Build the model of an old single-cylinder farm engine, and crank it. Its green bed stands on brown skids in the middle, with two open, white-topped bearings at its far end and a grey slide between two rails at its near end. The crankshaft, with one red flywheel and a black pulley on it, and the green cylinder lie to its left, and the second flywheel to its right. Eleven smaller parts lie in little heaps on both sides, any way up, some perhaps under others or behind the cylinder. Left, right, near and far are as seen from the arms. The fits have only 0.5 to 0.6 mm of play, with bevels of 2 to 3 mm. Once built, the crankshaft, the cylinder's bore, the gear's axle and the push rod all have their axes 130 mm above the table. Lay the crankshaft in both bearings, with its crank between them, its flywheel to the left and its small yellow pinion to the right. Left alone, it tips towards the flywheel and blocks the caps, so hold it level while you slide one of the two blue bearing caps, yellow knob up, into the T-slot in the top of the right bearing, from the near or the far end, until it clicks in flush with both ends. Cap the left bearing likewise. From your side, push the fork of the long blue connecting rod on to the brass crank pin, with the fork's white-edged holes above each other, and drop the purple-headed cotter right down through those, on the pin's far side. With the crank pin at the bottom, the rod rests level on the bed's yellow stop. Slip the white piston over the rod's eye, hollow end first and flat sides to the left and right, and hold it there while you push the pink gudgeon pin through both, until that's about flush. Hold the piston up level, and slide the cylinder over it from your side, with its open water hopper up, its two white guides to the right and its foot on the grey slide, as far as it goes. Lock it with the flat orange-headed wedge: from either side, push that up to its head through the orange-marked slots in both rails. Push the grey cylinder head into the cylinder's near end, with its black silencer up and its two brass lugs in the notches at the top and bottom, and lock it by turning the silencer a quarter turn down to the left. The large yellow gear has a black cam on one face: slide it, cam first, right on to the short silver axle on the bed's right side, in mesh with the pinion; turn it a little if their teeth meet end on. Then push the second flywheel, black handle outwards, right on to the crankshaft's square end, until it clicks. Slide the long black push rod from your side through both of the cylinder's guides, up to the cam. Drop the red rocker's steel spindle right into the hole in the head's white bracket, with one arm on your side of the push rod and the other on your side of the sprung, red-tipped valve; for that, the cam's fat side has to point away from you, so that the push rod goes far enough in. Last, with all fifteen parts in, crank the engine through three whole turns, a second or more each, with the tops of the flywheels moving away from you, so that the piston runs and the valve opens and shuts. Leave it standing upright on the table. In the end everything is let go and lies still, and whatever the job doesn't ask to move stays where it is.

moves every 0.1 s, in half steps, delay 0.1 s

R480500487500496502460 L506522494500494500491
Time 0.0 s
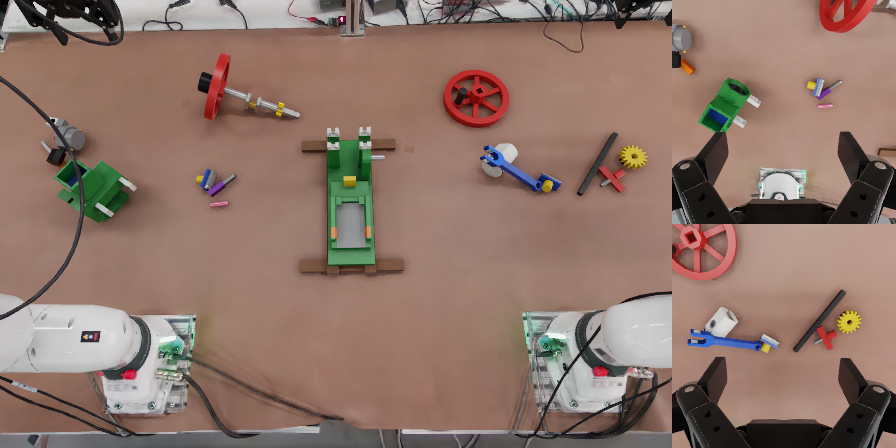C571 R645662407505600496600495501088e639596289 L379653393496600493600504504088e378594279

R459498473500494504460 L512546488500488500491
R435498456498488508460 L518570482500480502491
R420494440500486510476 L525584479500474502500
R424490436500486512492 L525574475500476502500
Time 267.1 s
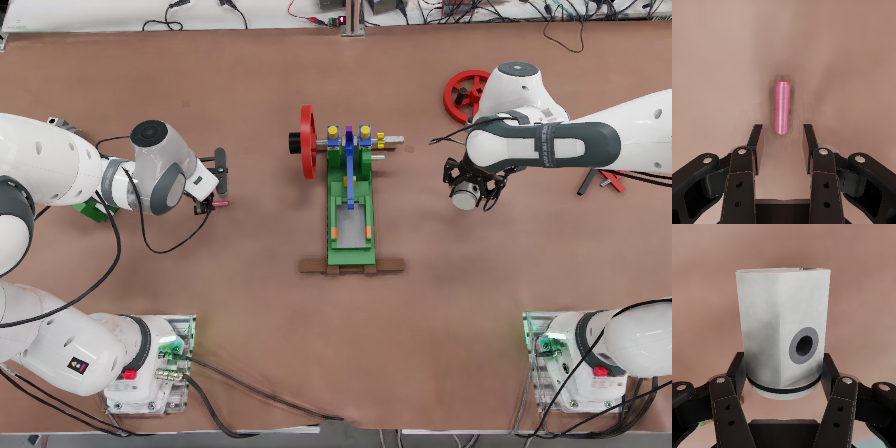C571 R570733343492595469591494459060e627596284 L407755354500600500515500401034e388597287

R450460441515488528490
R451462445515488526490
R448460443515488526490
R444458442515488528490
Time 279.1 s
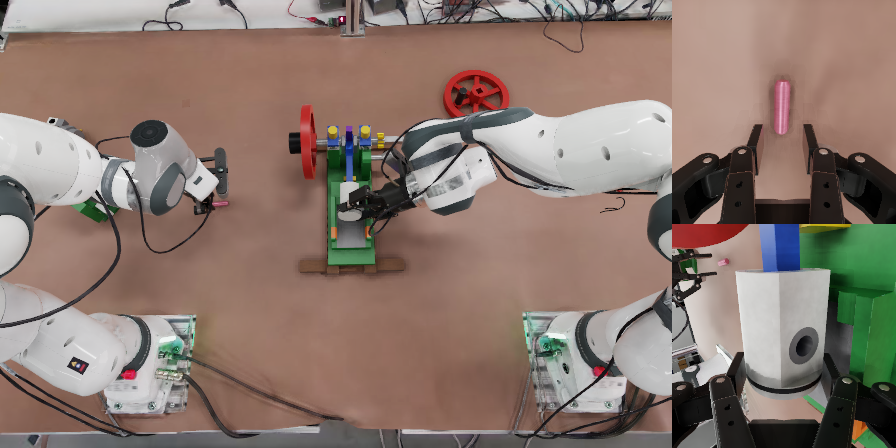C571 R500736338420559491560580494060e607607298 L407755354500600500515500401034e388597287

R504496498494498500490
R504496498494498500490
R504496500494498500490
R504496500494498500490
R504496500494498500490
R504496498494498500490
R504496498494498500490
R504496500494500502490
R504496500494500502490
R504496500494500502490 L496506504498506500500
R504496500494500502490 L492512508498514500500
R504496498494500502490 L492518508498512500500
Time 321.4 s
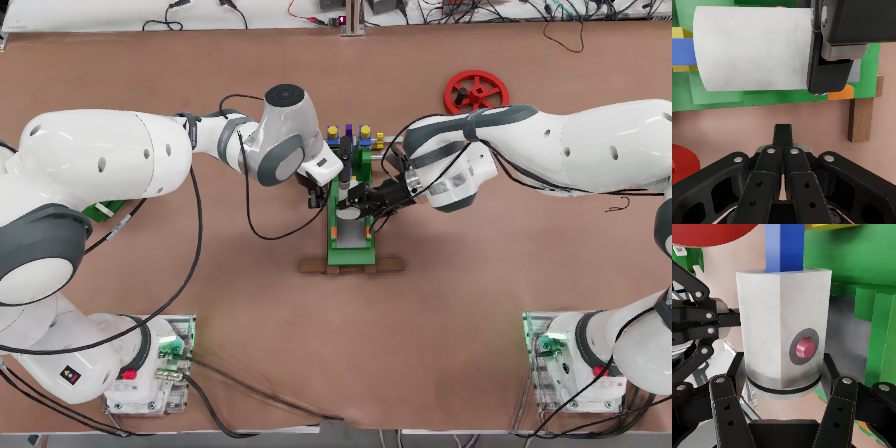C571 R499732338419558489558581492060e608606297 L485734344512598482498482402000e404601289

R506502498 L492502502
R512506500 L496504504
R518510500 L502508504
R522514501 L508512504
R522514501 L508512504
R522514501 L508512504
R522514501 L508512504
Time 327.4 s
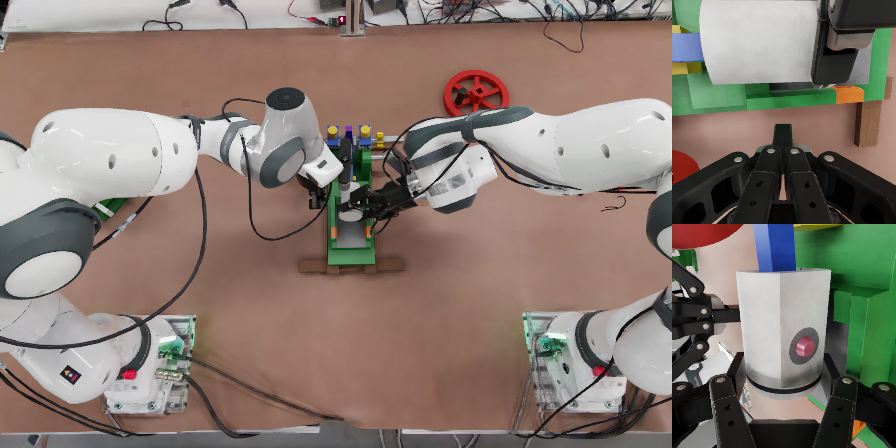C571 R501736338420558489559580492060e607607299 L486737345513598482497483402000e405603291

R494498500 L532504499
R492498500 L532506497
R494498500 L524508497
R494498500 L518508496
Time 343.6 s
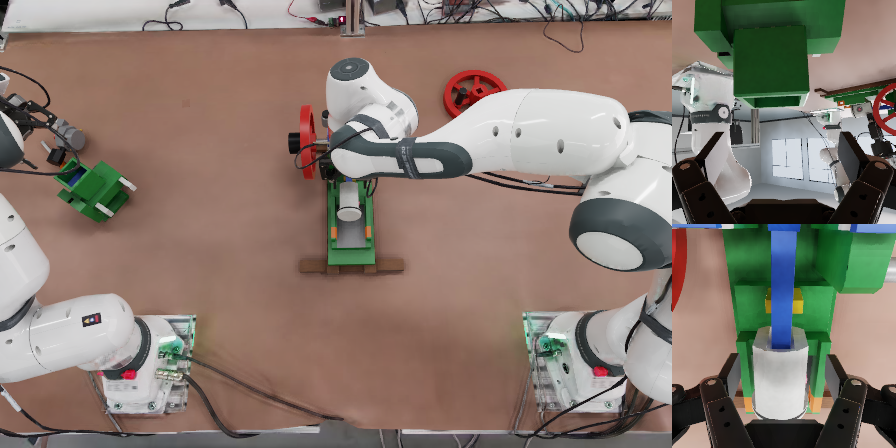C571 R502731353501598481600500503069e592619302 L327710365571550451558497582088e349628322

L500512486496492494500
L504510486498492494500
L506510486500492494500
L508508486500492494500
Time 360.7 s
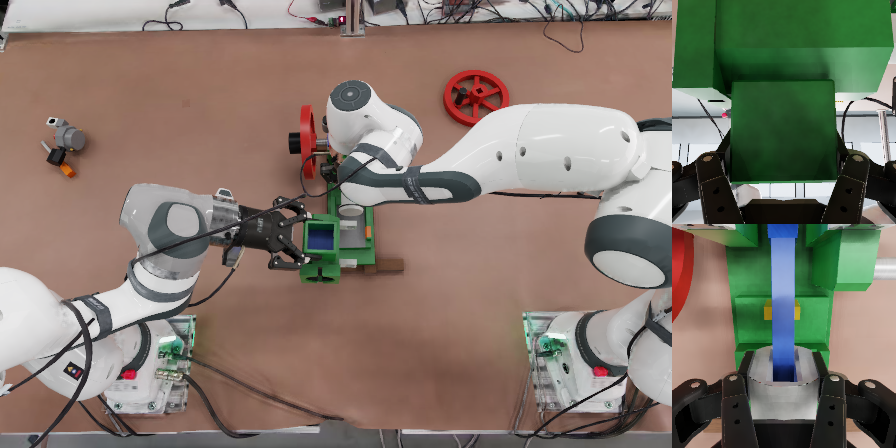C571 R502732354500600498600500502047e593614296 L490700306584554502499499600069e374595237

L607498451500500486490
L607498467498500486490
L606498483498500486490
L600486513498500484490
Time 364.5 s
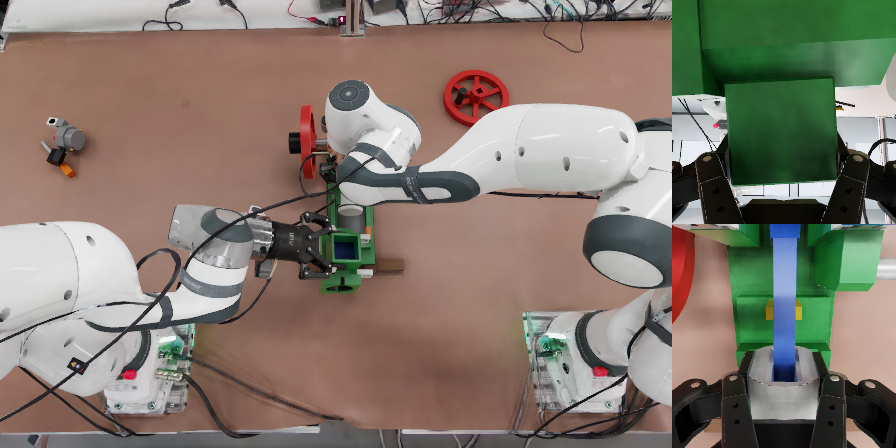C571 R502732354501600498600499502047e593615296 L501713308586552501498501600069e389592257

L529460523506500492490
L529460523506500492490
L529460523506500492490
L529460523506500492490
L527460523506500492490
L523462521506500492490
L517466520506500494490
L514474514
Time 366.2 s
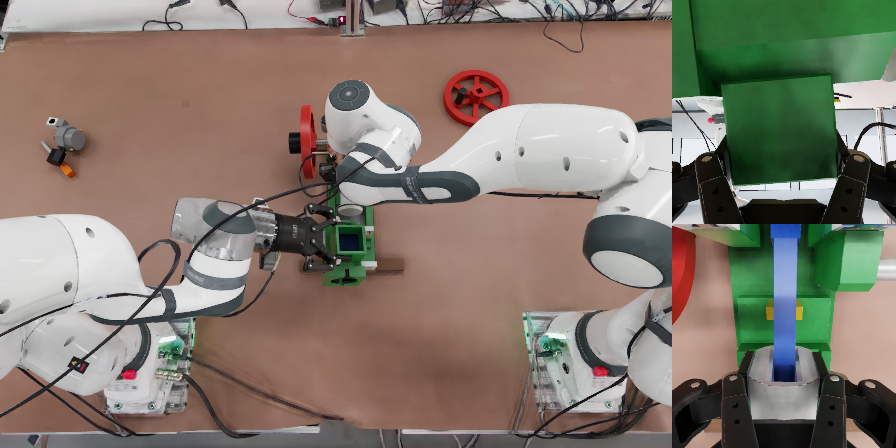C571 R502732354501600498600499502047e593615296 L504710312587549503498498600070e389592258

L506490492
L500494492
L496498490
L492506488
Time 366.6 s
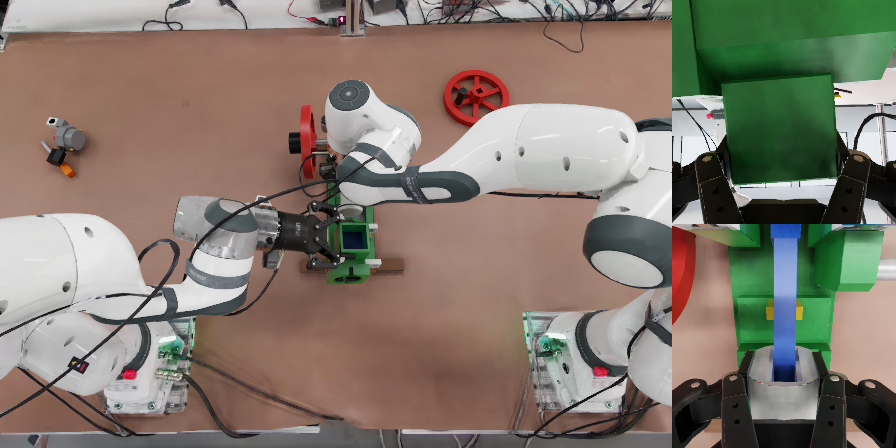C571 R502732354501600498600499502047e593615296 L506707313588548503498497600070e389592258

L488510486
L486512486
L486512484
L486512484
L486512484
L486512484
L486512484
L486512484
L486510484
L490508486
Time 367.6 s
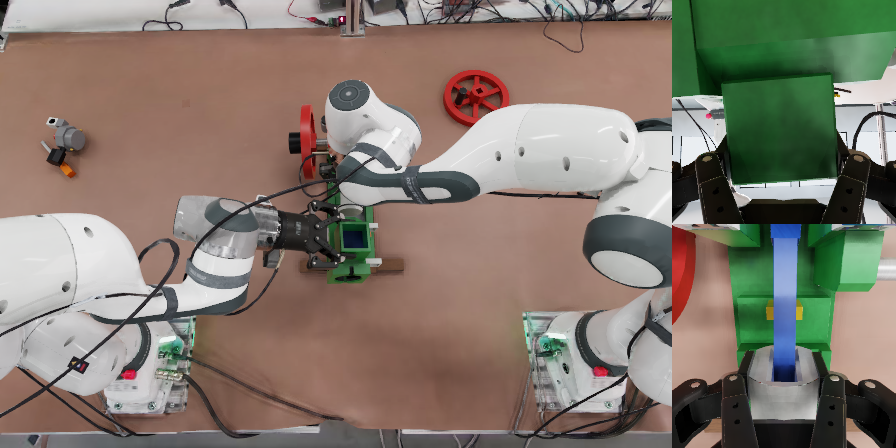C571 R502732354501600498600499502047e593615296 L505708313587548503498498600070e389592258

L494502488
L496502488
L496502488
L496502488
L496500490500502492490
L496496492502502484490
L498494496507504478490
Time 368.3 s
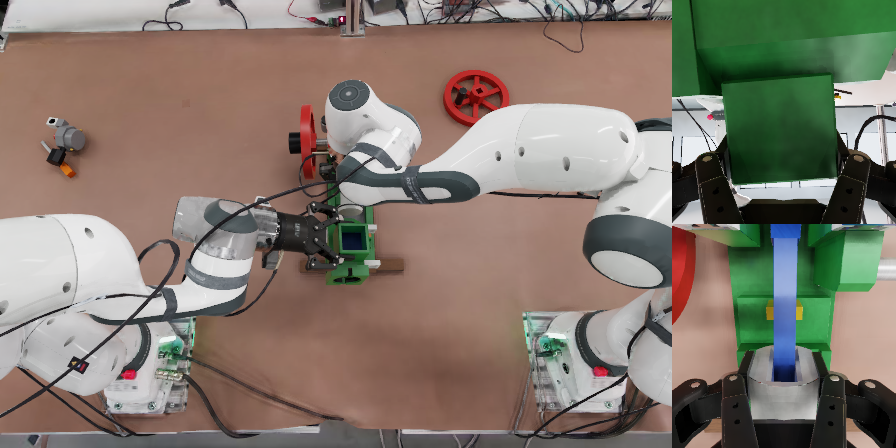C571 R502732354501600498600499502047e593615296 L505708311588547502499498600070e389592258

L498490508509502472490
L500486518511500470490
L501486524511498468490
L503492530509496476490
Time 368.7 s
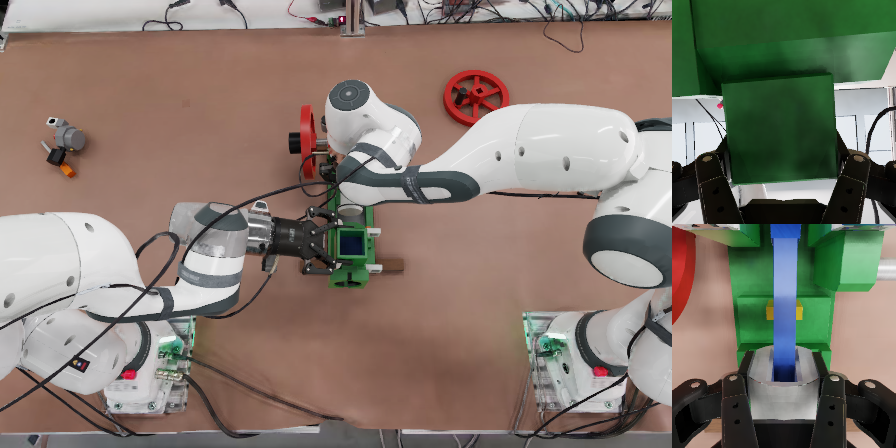C571 R502732354501600498600500502047e593615296 L504707310593537500503494600070e389592258

L505498534504496484490
L507504538502494490490
L509506536500494492490
L511508536500496492490
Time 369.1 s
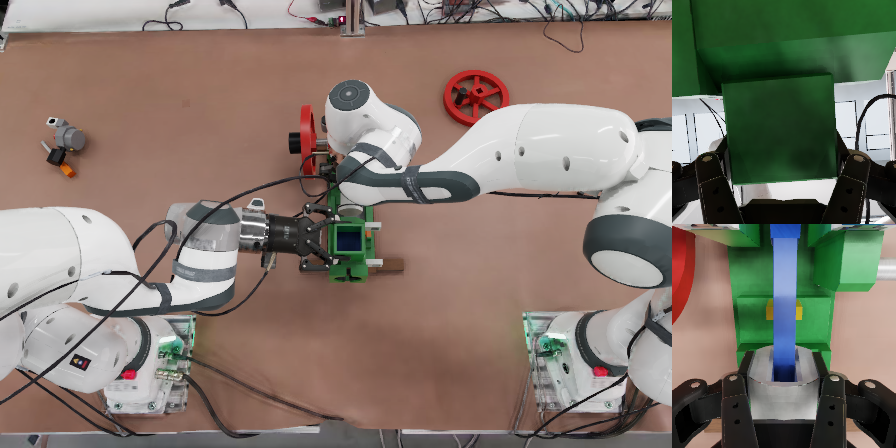C571 R502732354501600498600499502047e593615296 L503706312594533501502492600070e389592259

L513510536500496492490
L515510538500498492490
L517510538500498494490
L517510536500498494490
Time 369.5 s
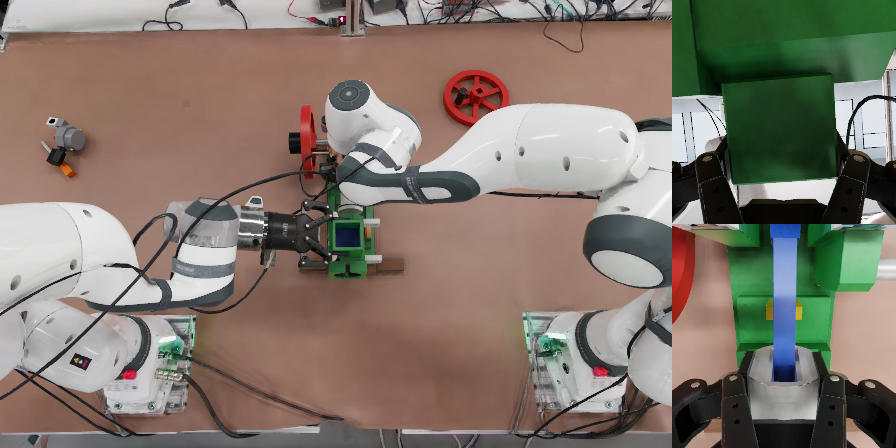C571 R502732354501600498600499502047e593615296 L503706314595532502501493600070e389592260

L517508534
L515506532502500494490
L515506532502500494490
L515504532504500494490
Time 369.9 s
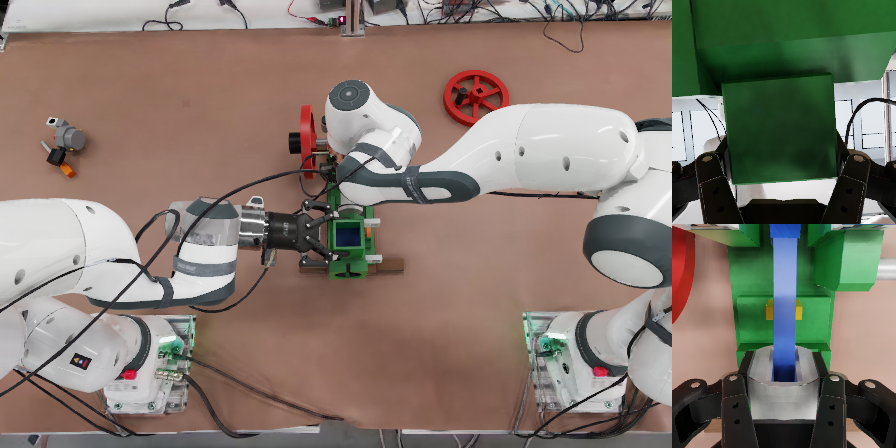C571 R502732354501600498600499502047e593615296 L503707314595532501501493600070e390592262

L515504532504500494490
L515504532504500496490
L515504532504500496490
L515504532504500496490
L515504532504498494490
L515504532504498494490
L513504532504498494490
L511504532
L511502532
L509502532
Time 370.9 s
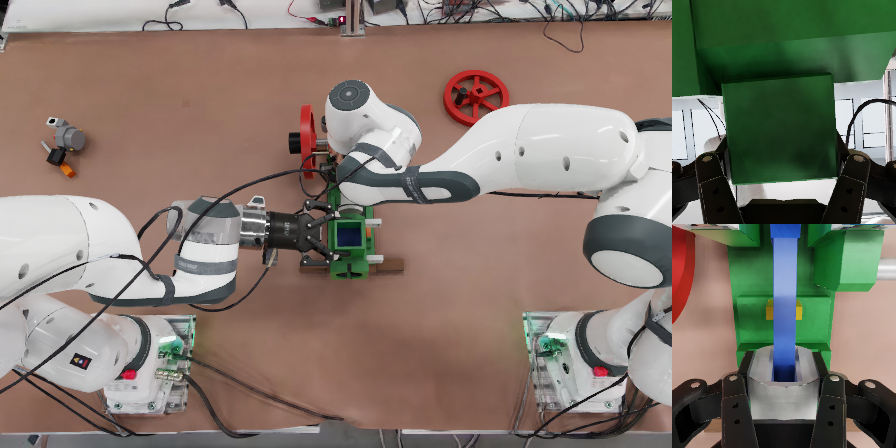C571 R502732354501600498600499502047e593615296 L504707314595532501501493600070e390593263

L509502532
L509502532
L509502532
L509502532
L509502530
L507502528
L502508510
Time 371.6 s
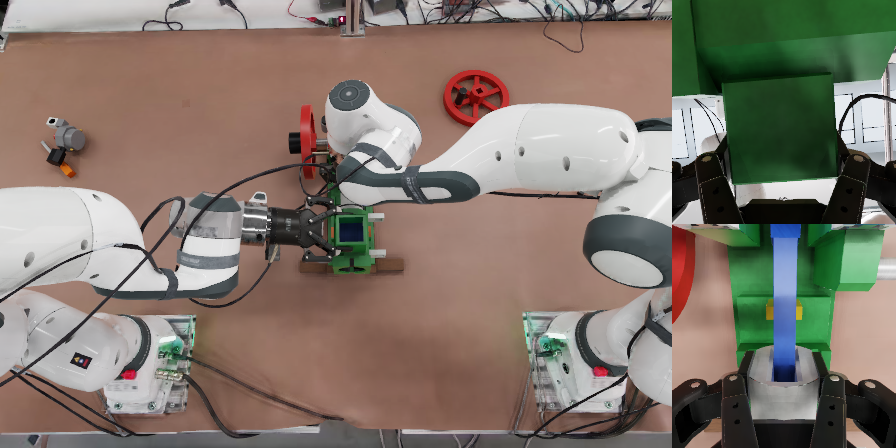C571 R502732355500600498600500502047e593615296 L505706319596529503500490600070e391593266

L500510494
R500500492 L498504490
R500500492 L498502488
R500500492 L498502488
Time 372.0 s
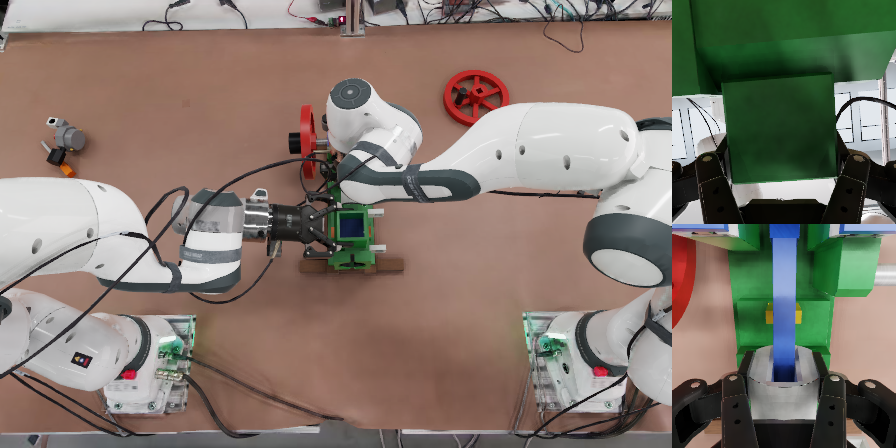C571 R502732355500600498600500502047e593615296 L505707319596529503500490600070e392593268

R500500492 L498502488
R500500492 L498502488
R500500492 L498502488
R500500492 L498502488
R500500492 L498502488
R500500494 L498502490
R500500494 L498500490
R500500496 L498500492
L498500492
L498500492
L498500492
L498500500
L498500510
L498500516
L497500522
L499500528
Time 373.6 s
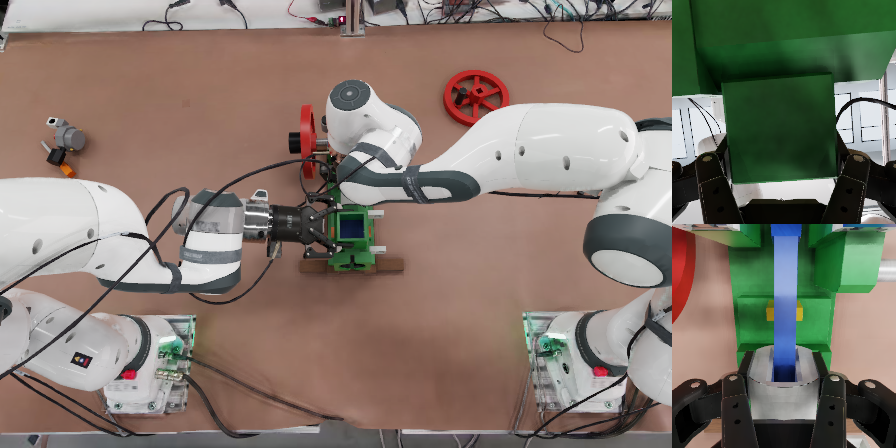C571 R502732354500600498600500503047e593615296 L505708319596529503500491600070e392593268

L499500534500498502490
L499500536
L499498534
R502500504 L499496530
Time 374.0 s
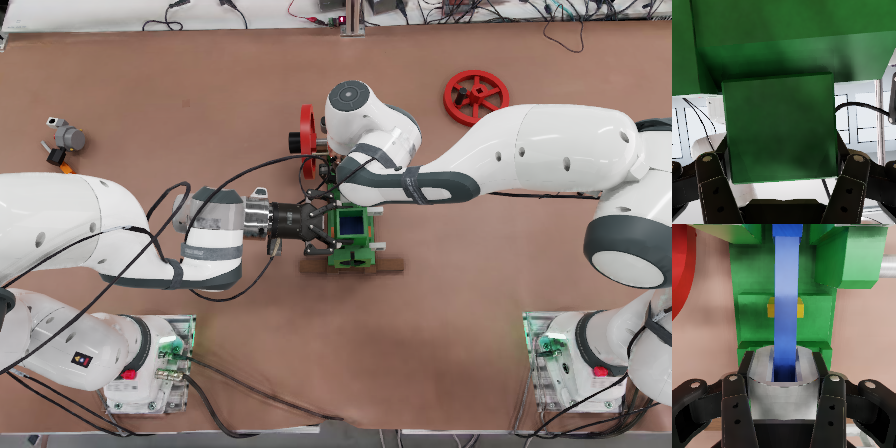C571 R502731354500600497600500503047e593615296 L505708322595530504498492600070e392593270

R502502504 L499496528
R502502504 L499496530
R502502504 L499494532
R502502506 L499494532
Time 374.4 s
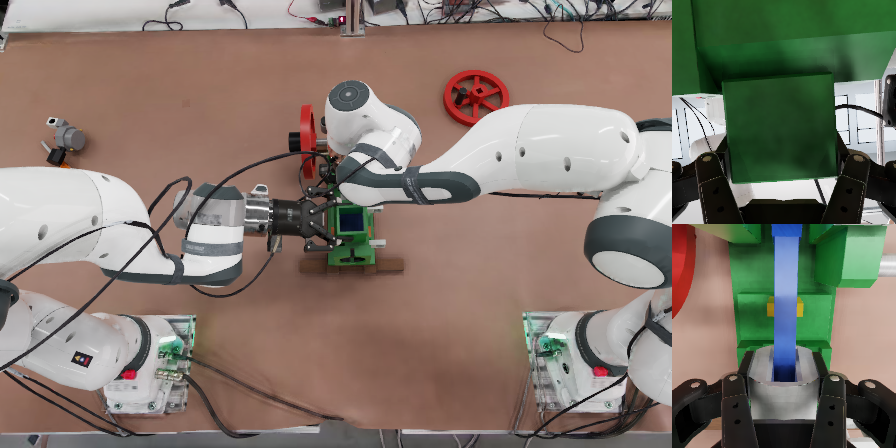C571 R502731353501600497600499503047e593614296 L505708323595530504499492600070e393594271

R502502506 L499494532
R502500506 L499494534
R502500506 L499494534
R502500506 L499494532
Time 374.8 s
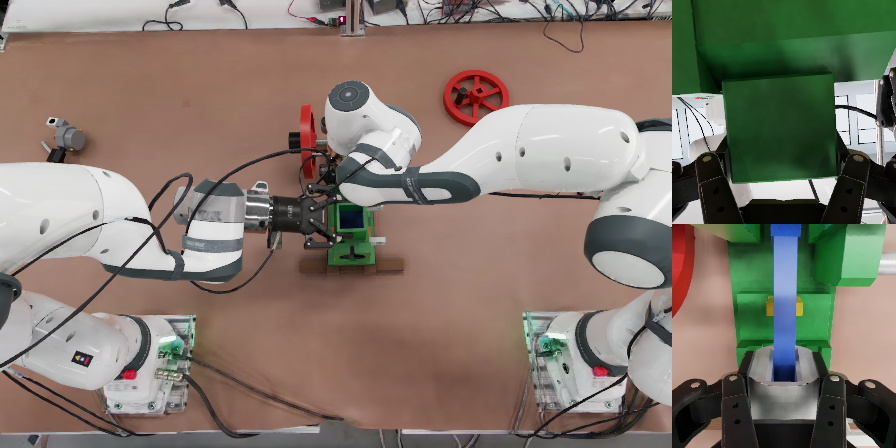C571 R502732353501600497600499503047e593614296 L505708325595530503499492600070e393594272

R502500506 L499494528
R500500506 L499494526
R500500506 L499494524
R500500506 L499494522
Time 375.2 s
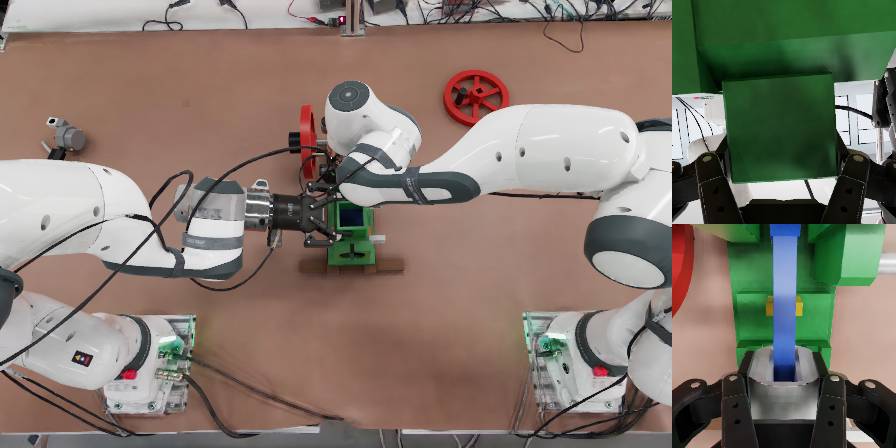C571 R502732353501600497600499502047e593614296 L505708326595530503499492600070e393594273

R500500506 L499494520
R500500506 L500494514
R500500506 L500494510
R500500506 L500494508
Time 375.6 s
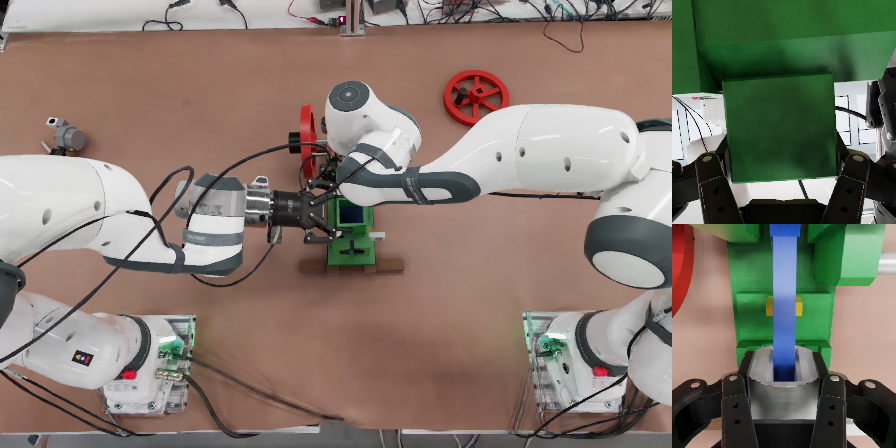C571 R502732353501600497600499502047e593614296 L505708328595530503499492600070e393594274

R500500506 L500494508
R500500506 L500494506
R500502506 L500494504
R500502504 L500496502
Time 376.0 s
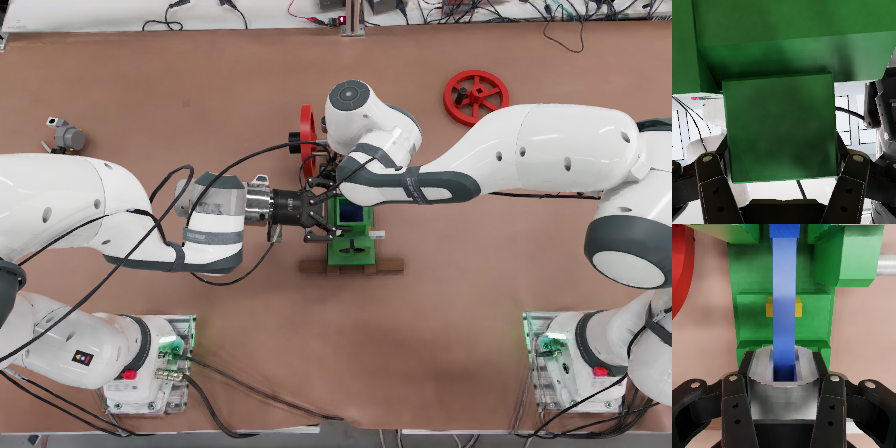C571 R502731354501600497600499502047e593614296 L505708328595530503499491600070e393594274

R500502504 L500496502
R500502504 L500496500
R500502502 L500496500
L500496500
L500496500
L500496500
L500496500
L500496500
L500496500
R500502502500498500514 L500496500
R500502502500498500513 L500496500
R500502502500498500513 L500496500
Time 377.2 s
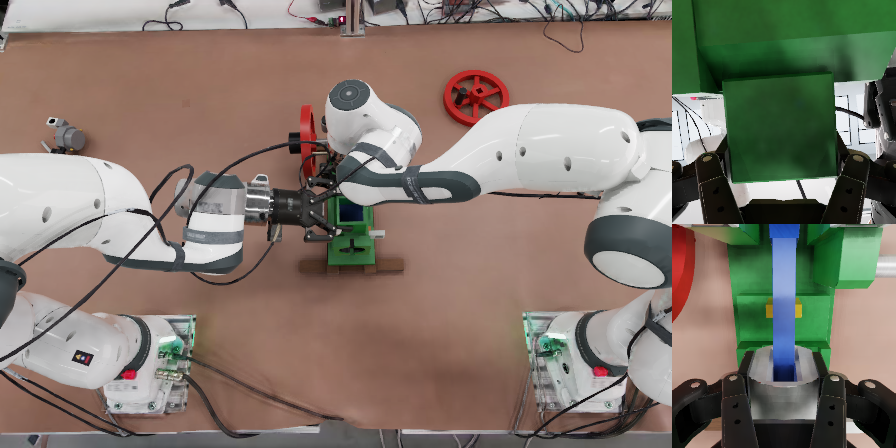C571 R502731354501600497600500502051e593614296 L505708329595530503499491600070e393594274

R500502502500498500509 L500496500
hold
hold
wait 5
R500500500
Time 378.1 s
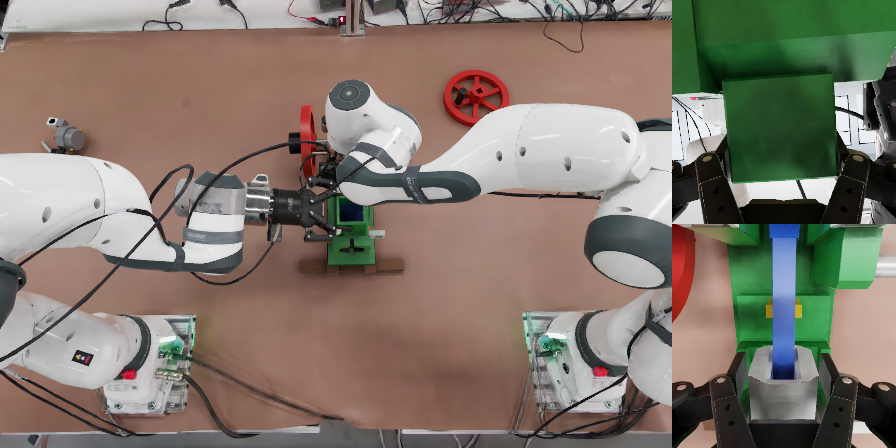C571 R502731354501600497600500502060e593614296 L505708329595530503499491600070e393594274

R500498498
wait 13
R502488500
R502478500
R502460500
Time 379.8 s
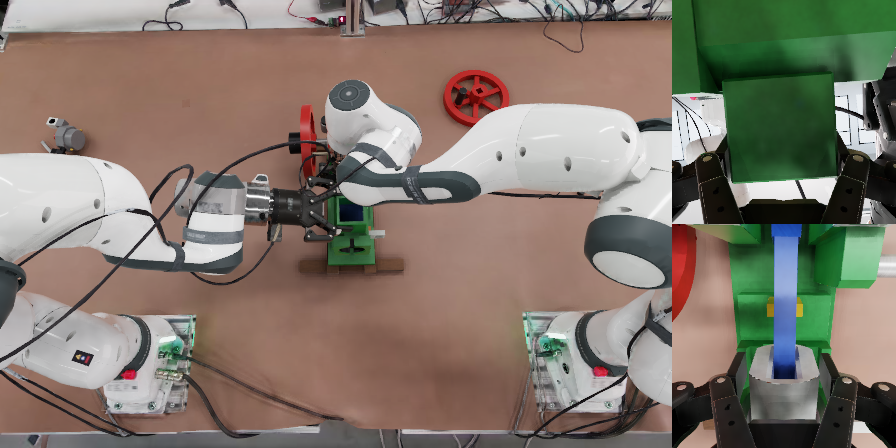C571 R502731354500600497600500503060e594614295 L505708329595530503499491600070e393594274

R502446500
R510430506
R516420514
R537426529
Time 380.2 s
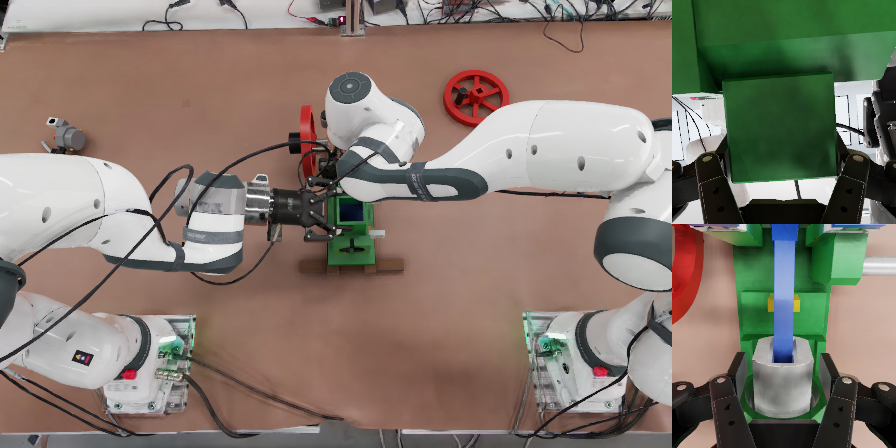C571 R503722355500600498600500503060e596611294 L505708329595530503499491600070e393594274

R555434541
R561448544
R575462540498496500500 L500496502
R585474534 L500494502
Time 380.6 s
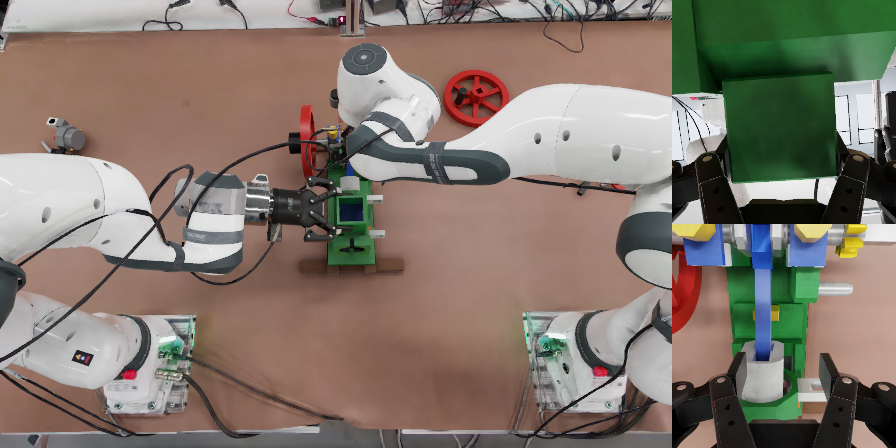C571 R510714361500600498600500504060e601608294 L505708329595530503499491600070e393594274

R593480528498494500500 L500492504502500500490
R572484516 L500492504
R574488508500494502500 L500492510
R578492502500492502500 L500492514
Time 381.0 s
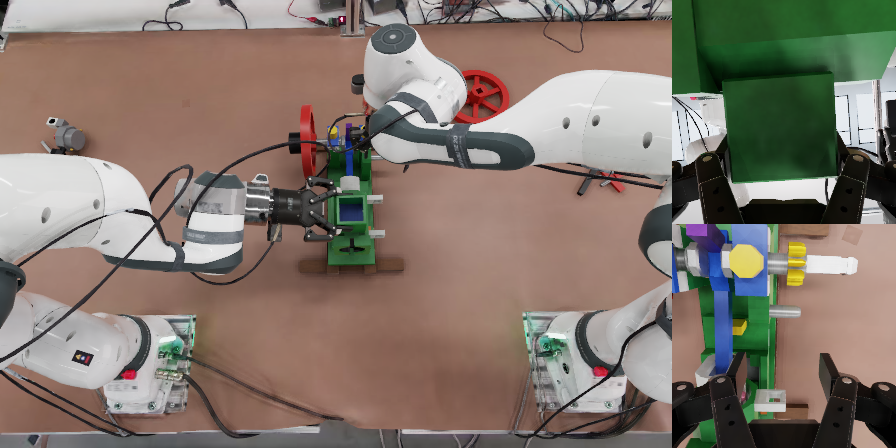C571 R522713366502600498600499507060e607605293 L505708329595530503499491600070e393594274

R590496502500490502500 L500492518
R574496502500494504500 L500492518
R576500496500492504500 L499494524
R578504490500492506500 L499494530
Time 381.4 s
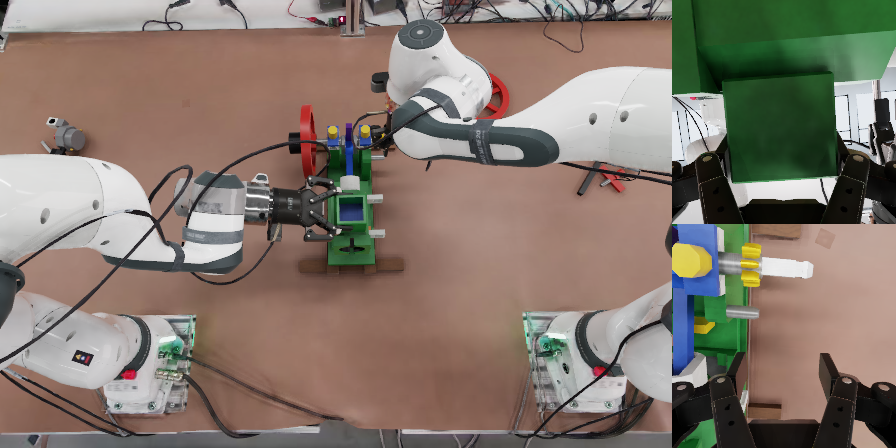C571 R534713368503600497599498512060e612602291 L505707329595530503499491600070e393594274

R588508486502488506500 L499496534
R570504486502492506500 L499498534
R574498484500492506500 L497506532
R579494482500490504500 L497510530
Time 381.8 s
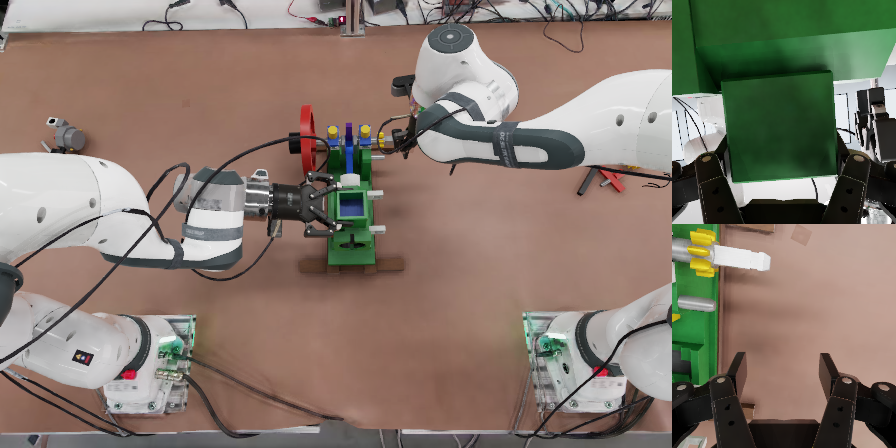C571 R545715367502600497598498517060e618599287 L505705331595530504499490599070e392594273

R589492482502488506500 L497514530
R570492486502490506500 L495516528
R574490490502490506500 L495520526
R578488492502486506500 L495524526
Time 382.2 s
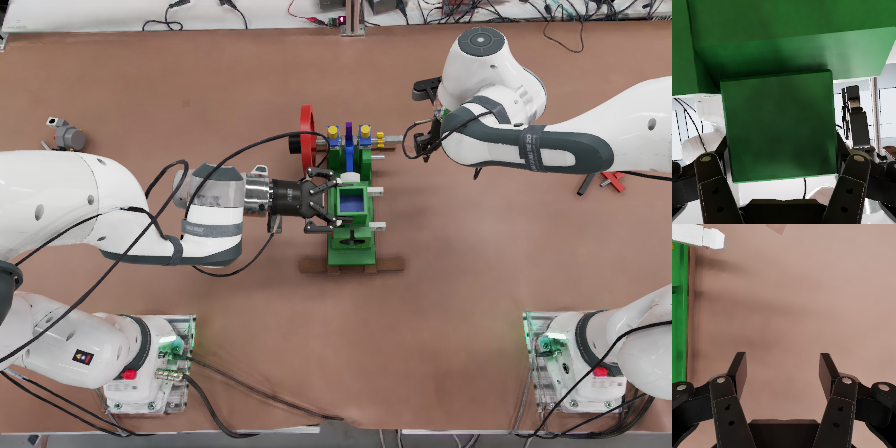C571 R558715365503600497597498525060e624596283 L505703335596529505498489599070e392594274

R578486494502486506500 L495528522
R576488496502488506500 L498540506496504504490
R566488496502490506500 L498542504496506504490
R552488497502492504500 L498542506496506504490
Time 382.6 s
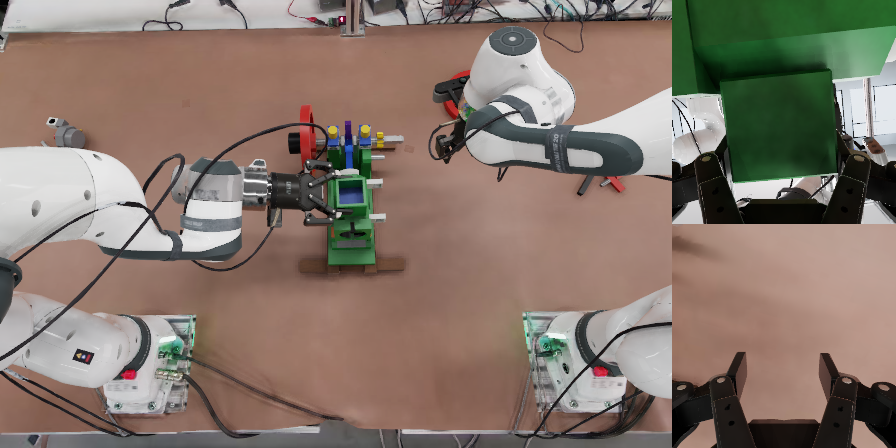C571 R569715365502600497595499531060e628594279 L505702337596528506497489599070e392594274

R534490497504494504500 L498542506496506504490
R526490499504496504500 L500544508498504504490
R524492501504498504500 L500544510498504504490
R526492503 L500544510498504504490
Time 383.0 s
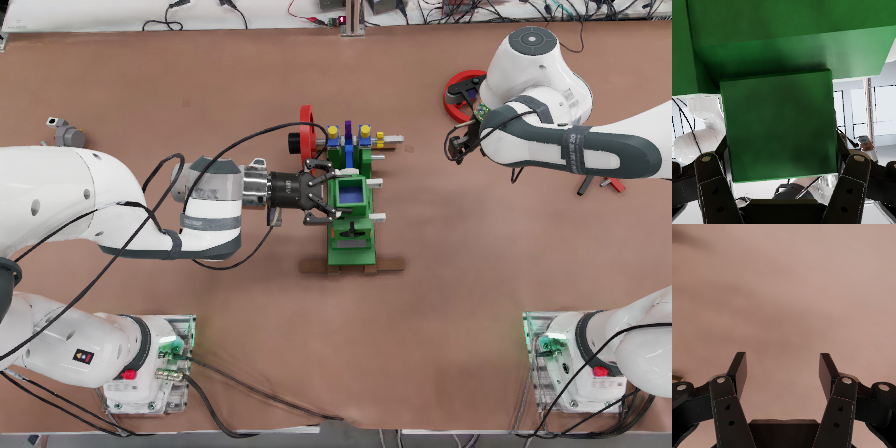C571 R573714364502600497594499534060e631594277 L505702337596528506497490599070e392594274

R526490503504498504500 L500546512498504504490
R520490505 L500546512498504504490
R514490502 L500546516498504504490
R508490502 L499546520498504504490
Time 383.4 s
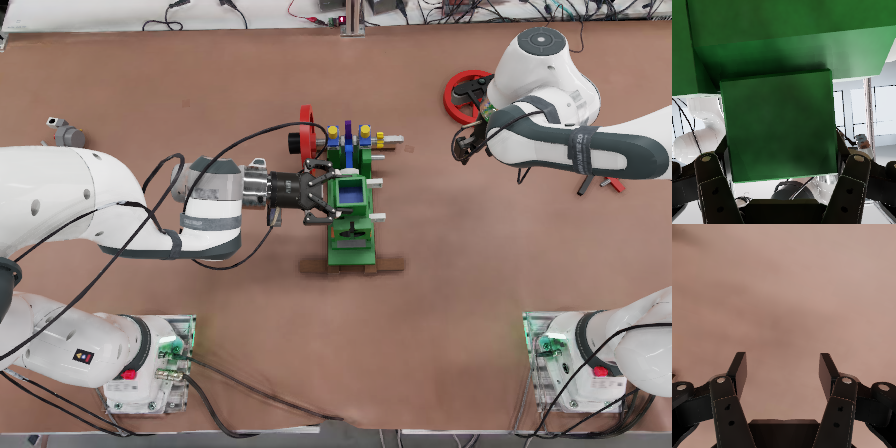C571 R576715364501600497594500535060e632593276 L505702337596528506497490599070e392594274

R504490504 L499546524498504504490
R504490504 L499546528498504504490
R504490504 L499548526498504504490
R504490504 L499548522498504504490
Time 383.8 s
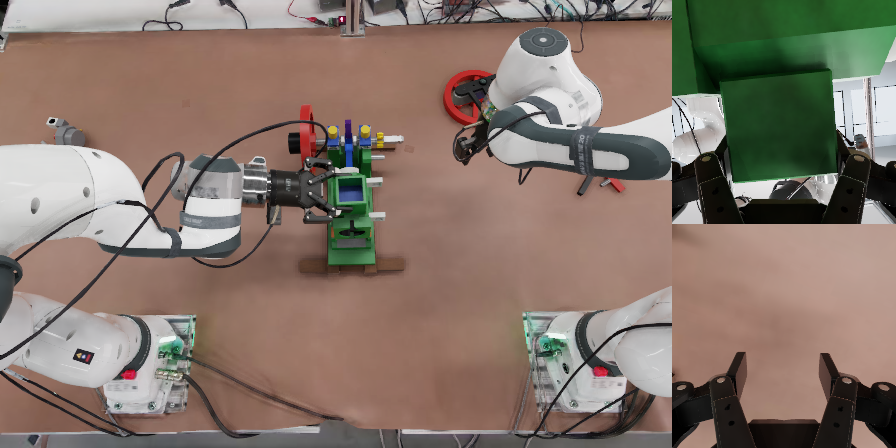C571 R576715364501600497594500535060e633593275 L505702338596528506497490599070e392594274

R504490504 L500548518498504504490
R504490504 L500550514498504504490
R504490504 L500550512498504504490
R502494500 L500550512498504504490
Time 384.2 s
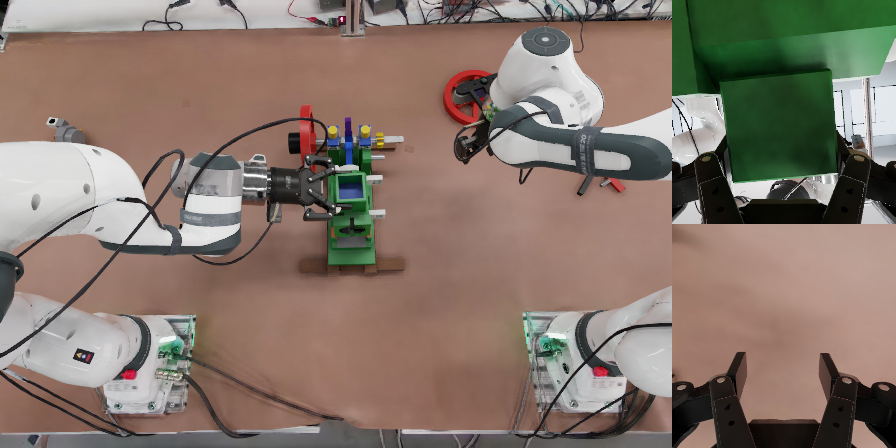C571 R577714365500600498594500535060e633593275 L505701339596528506497490599070e392594275

R500496500 L500550512498504504490
L500550512498504504490
L500550512498504504490
L500550512498504504490
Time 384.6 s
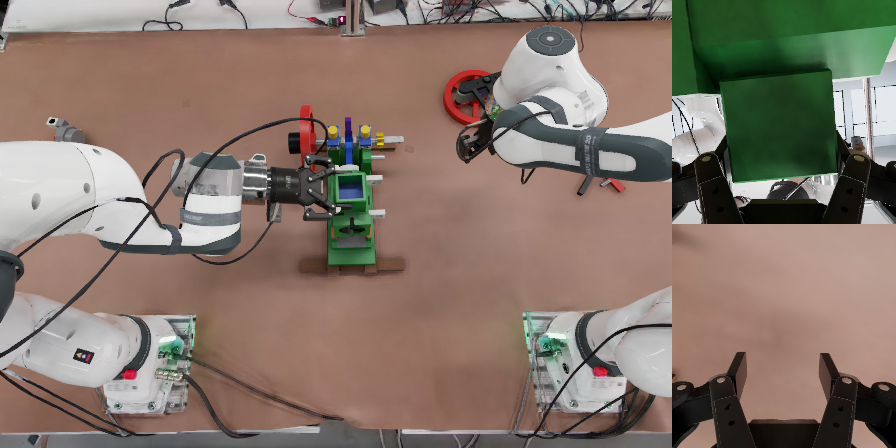C571 R577713365500600498594501534060e634593274 L504702340596528505498489599070e392594276

L500548506498504504490
L500548496494502504490
L502546486492502504490
L503544478492504504490
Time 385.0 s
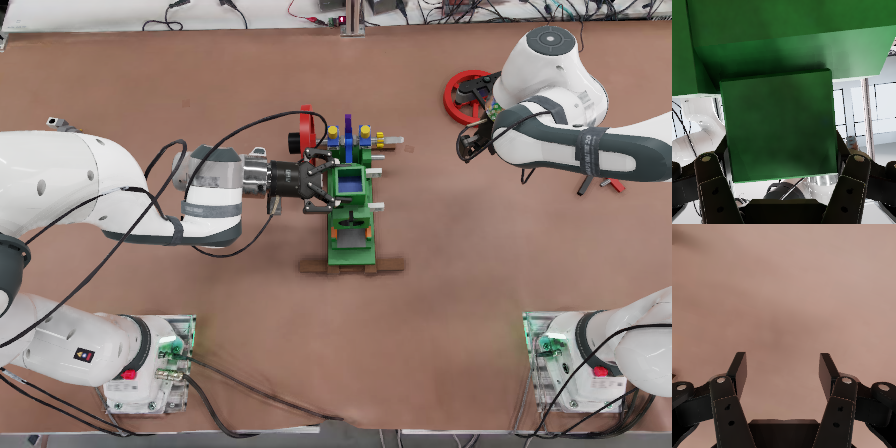C571 R577713365500600499594501534060e634593274 L504702344596528506497487599070e392595278

L503544474492504504490
L501544472490504504490
R500500500 L500500500500500500490
hold
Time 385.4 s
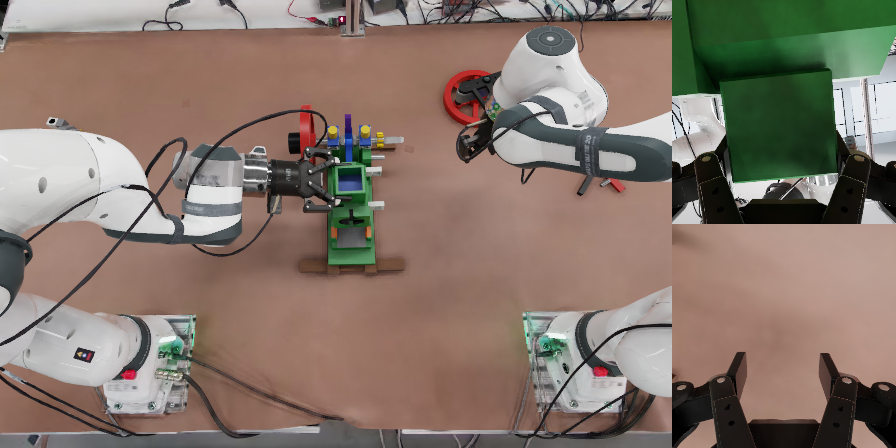C571 R577713365500600499594501535060e634593274 L504702344596528506497486599070e392595279

hold
L498504496
L498510490
L496514484
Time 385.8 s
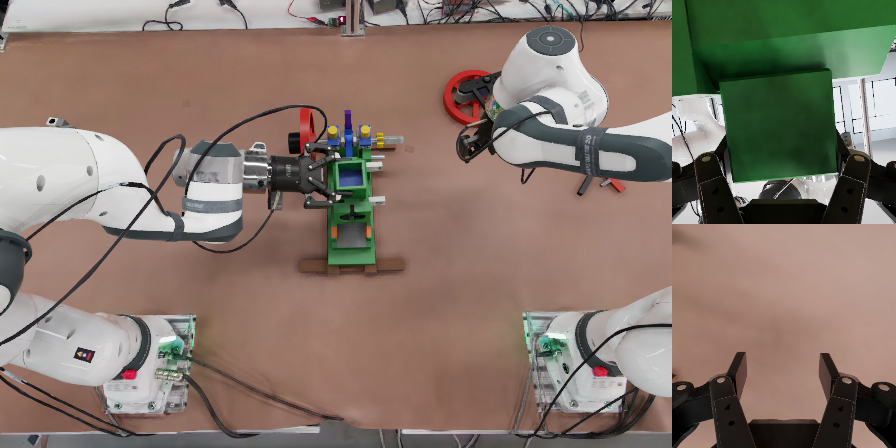C571 R577713365500600499594501534060e634593274 L505700347596527508496485599070e392595279

L497516480
L497516480
L497516480
L497516480
L497516480496502502517
